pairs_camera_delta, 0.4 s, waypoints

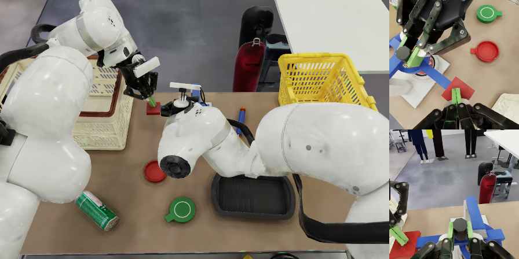R -30 -89 913, 4 -50 87, 100 5 -2, 23. L -137 -86 925, 41 79 45, -68 60 -43, 0. Camera 864, 2 -57 -82

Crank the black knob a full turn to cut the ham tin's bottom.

R: position x=+29 y=-30 z=+21 grip=-23 | L: position x=+0 y=+5 z=+7 rotation rx=+0.0 ry=-0.1 rz=+0.2 grip=+1
